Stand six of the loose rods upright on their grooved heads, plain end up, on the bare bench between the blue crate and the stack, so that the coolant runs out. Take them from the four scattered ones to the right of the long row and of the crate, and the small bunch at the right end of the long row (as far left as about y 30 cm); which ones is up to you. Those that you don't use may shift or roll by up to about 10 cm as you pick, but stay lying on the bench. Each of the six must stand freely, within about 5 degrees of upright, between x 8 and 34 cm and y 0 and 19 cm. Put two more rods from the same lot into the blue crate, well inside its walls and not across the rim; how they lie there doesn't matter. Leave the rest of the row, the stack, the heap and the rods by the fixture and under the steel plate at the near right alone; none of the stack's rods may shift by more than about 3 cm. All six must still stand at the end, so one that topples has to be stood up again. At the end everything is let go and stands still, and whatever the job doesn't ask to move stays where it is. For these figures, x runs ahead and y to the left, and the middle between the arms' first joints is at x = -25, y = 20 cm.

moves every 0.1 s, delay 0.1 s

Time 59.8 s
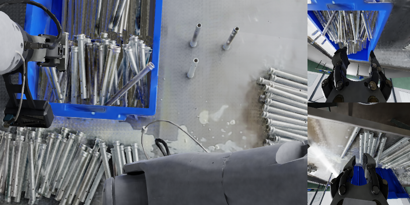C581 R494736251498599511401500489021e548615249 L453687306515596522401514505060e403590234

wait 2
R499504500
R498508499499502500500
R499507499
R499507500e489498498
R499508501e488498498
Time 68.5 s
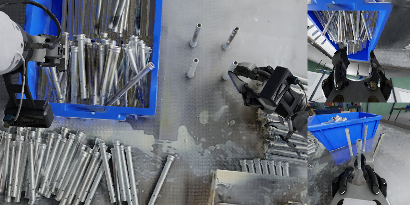C581 R536722306417510555556500583010e612656225 L453687306515596522401514505060e403590234

hold
hold
R499501500500500500525
R500501500500500500525
R500501500500500500520
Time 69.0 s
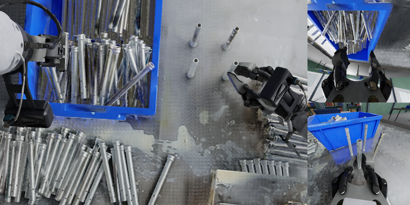C581 R536723306417509555556500583022e612656225 L453687306515596522401514505060e403590234

hold
hold
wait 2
R505498496
R510496492
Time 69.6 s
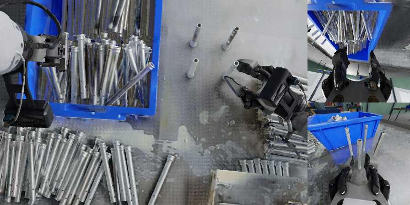C581 R536723306417509555556500583033e613656225 L453687306515596522401514505060e403590234

R514493483501497497487
R514491476503494495486
R509489473505492491491
R502489471507489489500
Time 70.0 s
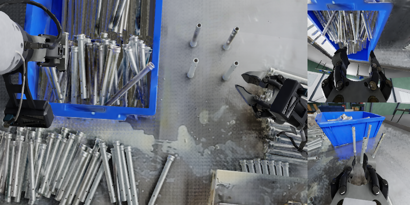C581 R540720298414513550550494587021e616653219 L453687306515596522401514505060e403590234

R497487470508488488500
R497488470507488488500e510493471
R496487470507488489500e509496470
R496486472508488488500
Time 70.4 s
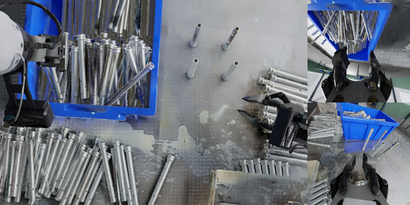C581 R539718284409524535530478593021e621649209 L453687306515596522401514505060e403590234

R494487472508487488500
R493488473508487488500
R488494477508487488500
R482497480509487488500
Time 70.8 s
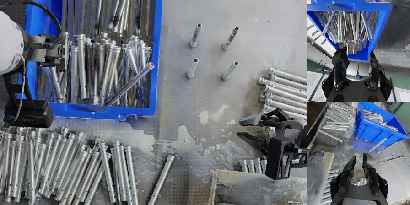C581 R537715272409536521507463593021e623647200 L453687306515596522401514505060e403590234

R476502482508487488500
R472503485508487488500
R470505485508486488500
R469505485508485487500e495495520
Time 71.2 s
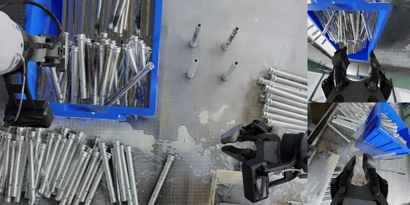C581 R527717264415552509480452586021e622645204 L453687306515596522401514505060e403590234

R470505485507485487500e494495523
R469505484507486488500
R470507483508486487500
R469507482508485487500
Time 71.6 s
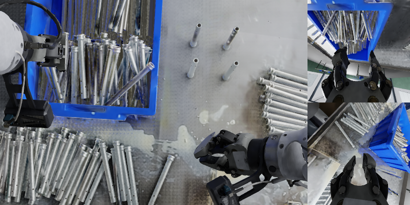C581 R518720259423564501459449576021e619642212 L453687306515596522401514505060e403590234

R470506484507485487500
R470507485507485487500
R470509487508485487500
R470511488507485487500
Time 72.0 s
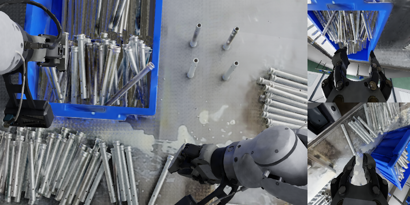C581 R506724253439579496434451557021e609637228 L453687306515596522401514505060e403590234

R473512489507485487500e465495540
R475512491507485487500e462496537
R477511493507485488500
R479510494508485487500
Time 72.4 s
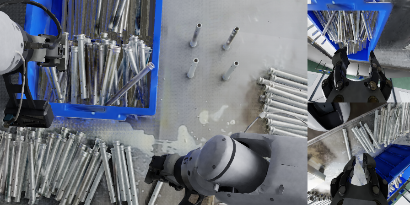C581 R498728250453588494418459540021e596634241 L453687306515596522401514505060e403590234

R482509495508485487500
R484507495507486488500
R491504498505492492500
R493503499505491492500e465480508
